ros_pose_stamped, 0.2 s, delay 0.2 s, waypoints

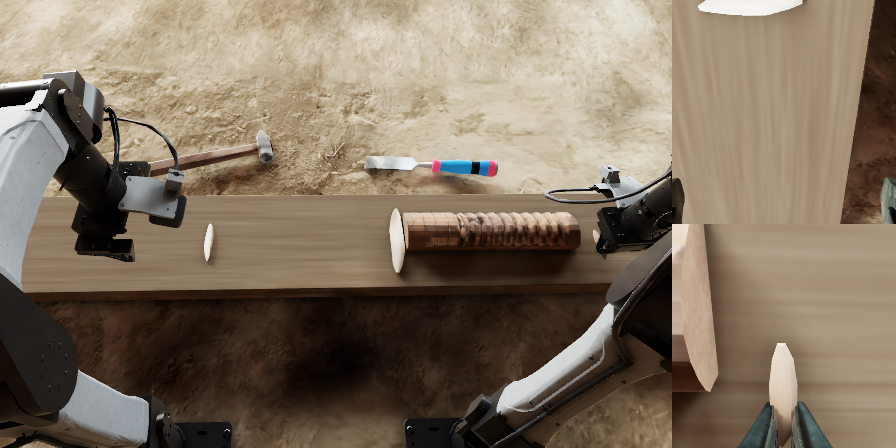R 297 -501 398, 3 -3 -100, 6 -100 3, 10. L 298 282 468, 1 -2 -100, -100 -1 -1, 96. Camera 2 1 1015, 48 -4 -88, -2 -100 4
right_pose: {position: {x: 0.2971, y: -0.5015, z: 0.3983}, orientation: {x: 0.999, y: 0.029, z: 0.012, w: 0.015}}
right_gripper: {position: 0.0103}
left_pose: {position: {x: 0.2977, y: 0.2818, z: 0.4679}, orientation: {x: 0.709, y: -0.705, z: 0.013, w: 0.005}}
left_gripper: {position: 0.0962}

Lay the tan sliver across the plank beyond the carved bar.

right_pose: {position: {x: 0.2894, y: -0.4844, z: 0.4149}, orientation: {x: 0.999, y: 0.002, z: 0.028, w: 0.029}}
right_gripper: {position: 0.0000}
left_pose: {position: {x: 0.2979, y: 0.2828, z: 0.4671}, orientation: {x: 0.709, y: -0.705, z: 0.014, w: 0.003}}
left_gripper: {position: 0.0964}
